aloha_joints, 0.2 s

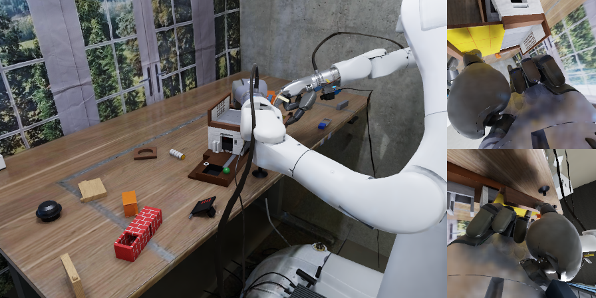R joints -77 -63 -18 -139 -22 -5 8, 350 -24 124, -3 52 -85, -99 -14 -5, 9, tips -63 -151 225, -62 -168 225, -38 -144 129, -10 -143 128, 2 -156 117. L joints 76 26 -3 -121 60 -41 -5, 408 44 170, 33 -48 -81, 79 -34 52, 67, tips -74 125 224, -73 205 224, -30 148 125, -9 148 127, 6 160 114. Camera -58 863 550, 51 -71 -48, -81 -58 0
[1.322, 0.459, -0.051, -2.116, 1.041, -0.712, -0.088, 0.71, -0.074, 0.125, 0.224, -0.073, 0.205, 0.224, -0.030, 0.148, 0.125, -0.009, 0.148, 0.127, 0.006, 0.160, 0.114, -1.344, -1.095, -0.313, -2.419, -0.376, -0.091, 0.135, 0.09, -0.063, -0.151, 0.225, -0.062, -0.168, 0.225, -0.038, -0.144, 0.129, -0.010, -0.143, 0.128, 0.002, -0.156, 0.117]

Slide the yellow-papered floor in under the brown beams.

[1.322, 0.459, -0.051, -2.116, 1.041, -0.712, -0.088, 0.74, -0.074, 0.125, 0.224, -0.073, 0.205, 0.225, -0.030, 0.148, 0.125, -0.009, 0.148, 0.127, 0.006, 0.160, 0.114, -1.328, -1.096, -0.317, -2.410, -0.369, -0.076, 0.145, 0.00, -0.063, -0.151, 0.225, -0.062, -0.168, 0.225, -0.038, -0.144, 0.129, -0.010, -0.143, 0.128, 0.002, -0.156, 0.117]
